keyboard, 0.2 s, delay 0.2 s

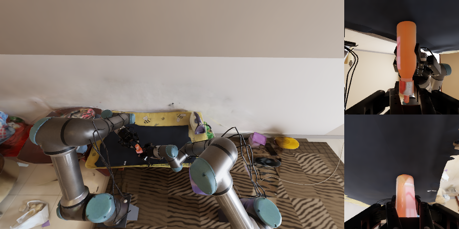R -239 925 408, -81 55 23, -27 0 -96, 42. L -247 847 411, 75 9 -65, 66 0 75, 33. Camera 1049, 0 77 64, 100 0 0

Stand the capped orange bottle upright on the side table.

R> x39 L> i2 j3 z15
